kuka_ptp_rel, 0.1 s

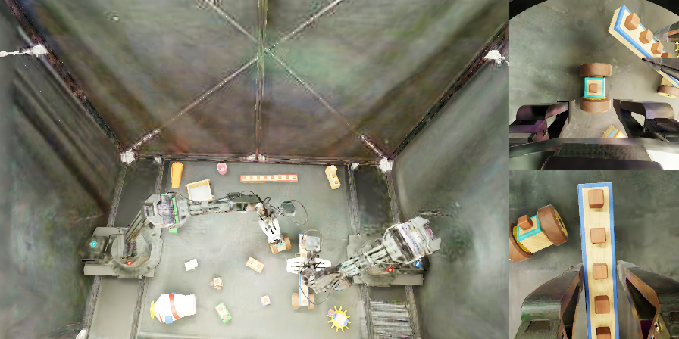R joints 23 1 37 -32 68 131, -6 -186 77, 53 1 -85, -1 -100 -1, 31. L joints 16 33 -10 -33 54 8, 59 -77 68, -34 -37 -86, -83 -31 46, 51. Camera -219 11 1244, 44 0 -90, 3 -100 2

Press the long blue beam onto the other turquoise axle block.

R: GRIP(0.0)
L: PTP_REL {A1 0.04, A2 0.22, A3 -0.18, A4 -0.02, A5 0.00, A6 0.05}
L: GRIP(52.2)
